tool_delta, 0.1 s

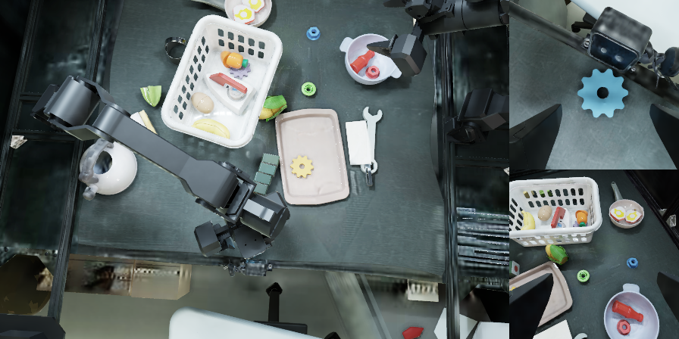R 223 617 387, -65 71 27, 38 -1 93, 86. L -12 847 29, 17 92 -36, -91 0 -42, 72. Camera 896, 0 98 20, 100 0 0

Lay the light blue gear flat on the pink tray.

R500500500500500500500 L501499511500500500500
